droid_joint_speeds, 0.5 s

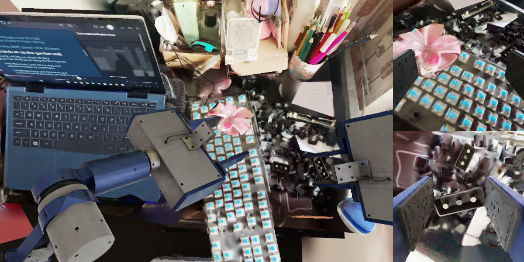R joints -60 73 68 -97 45 100 -73, 443 -164 72, 13 37 -92, 95 20 22, 43. L joints -103 -94 134 -100 -19 62 5, 493 8 82, 38 -68 -63, -81 -58 13, 79. Camera 347 45 592, 30 4 -95, 3 -100 -3

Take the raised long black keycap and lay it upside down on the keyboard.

[-0.37, -0.15, 0.31, -0.20, 0.58, -0.38, -0.47, 0.63, 0.05, 0.18, -0.13, -0.08, -0.72, -0.20, 0.40, 0.31]
